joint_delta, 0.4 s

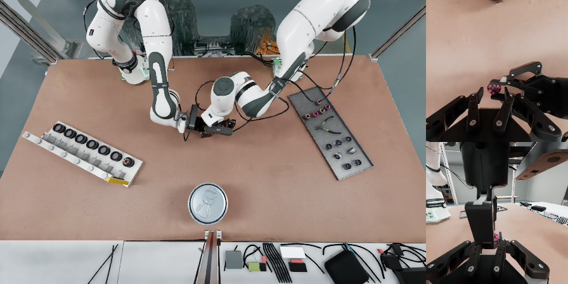R joints 81 45 -43 -119 142 107 -140, 460 44 139, 15 96 -23, 99 -16 0, 36. L joints -23 33 -28 -100 17 127 -47, 454 51 142, -2 -1 -100, -17 -99 1, 58. Camera 818 25 943, -33 -2 -94, 0 100 -2

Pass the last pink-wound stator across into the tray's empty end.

R500500500500500500500464 L492506510506505502492501
